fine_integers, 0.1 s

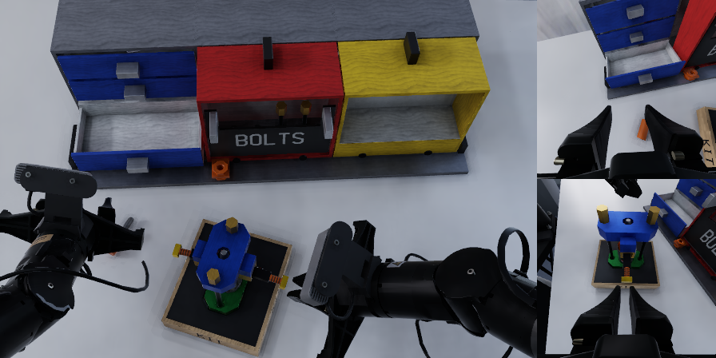R 207 -21 95, 22 68 -69, 96 -29 2, 12. L 314 253 97, 78 5 -62, -7 -98 -17, 45. Camera -9 17 755, 48 0 -88, 1 -100 0
20687,-2087,9527,-20323,-15199,-8827,1154,31425,25257,9742,-27159,2053,-13074,4476

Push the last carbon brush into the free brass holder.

20663,-2088,9538,-20307,-15190,-8810,102,31429,25248,9748,-27160,2070,-13081,4498
